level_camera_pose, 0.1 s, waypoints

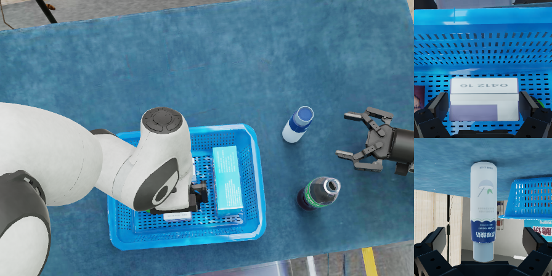R 315 974 271, -92 26 28, -29 0 -96, 85. L -68 1015 106, 2 93 -36, -100 0 -7, 76. Camera 1086, 0 97 26, 100 0 0
R579744318408526528471500404085 L483754276502593464400500493076

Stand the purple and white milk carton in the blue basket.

R579744318408527528471500404085 L483753276503593464400500492077
